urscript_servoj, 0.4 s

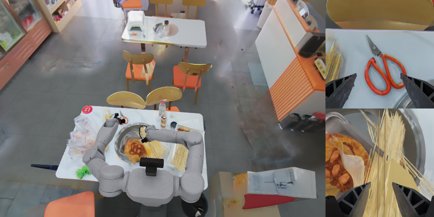R joints -14 -78 -16 -83 129 38 -49, 416 78 85, 21 15 -97, 57 -82 0, 33. L joints 52 -48 -45 -58 -64 35 8, 600 368 62, 64 2 -76, 3 -100 0, 72. Camera -169 -43 1407, 57 2 -82, 7 -100 3
servoj([-0.2452, -1.3534, -0.2770, -1.4482, 2.2524, 0.6578, -0.8517]) # right
rq_move(153) # right
servoj([0.9063, -0.8318, -0.7798, -1.0193, -1.1115, 0.6034, 0.1460]) # left
rq_move(33) # left

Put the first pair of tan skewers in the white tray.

servoj([-0.2443, -1.3537, -0.2785, -1.4482, 2.2532, 0.6569, -0.8507]) # right
servoj([0.9180, -0.8171, -0.7896, -1.0508, -1.1234, 0.6139, 0.1610]) # left
rq_move(32) # left
